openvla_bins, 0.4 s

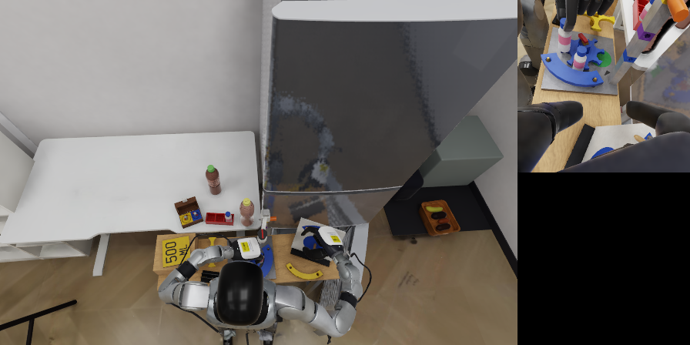R 192 288 1182, -75 21 63, -3 -96 27, 44, tips -19 93 191, -20 151 198, -18 100 111, -38 101 108, -57 105 101. L -25 394 1217, 23 73 65, 91 -40 13, 21, tips 10 101 189, 12 139 193, 12 102 112, 31 108 109, 50 113 101. Camera 1278, 2 -53 -85

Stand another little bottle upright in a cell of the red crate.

128 128 128 128 128 128 124 128 128 128 128 128 128 128 128 128 128 128 128 128 128 128 95 129 113 129 117 110 0 128 128 128 128 128 128 128 128 128 128 128 128 128 128 128
